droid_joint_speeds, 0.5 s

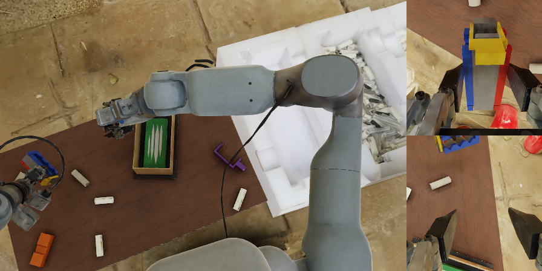R joints 37 69 -83 91 65 -22 -19, 516 156 428, 20 62 -76, 95 5 29, 56. L joints 113 15 -46 -105 34 -10 22, 473 385 303, 48 -15 -87, -43 82 -38, 44. Camera 98 -5 1447, 29 -9 -95, -29 -96 0

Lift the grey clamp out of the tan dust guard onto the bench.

[0.06, 0.02, -0.07, 0.01, 0.06, 0.05, 0.02, 0.44, 0.08, 0.37, -0.01, 0.19, 0.34, -0.35, -0.19, 1.00]
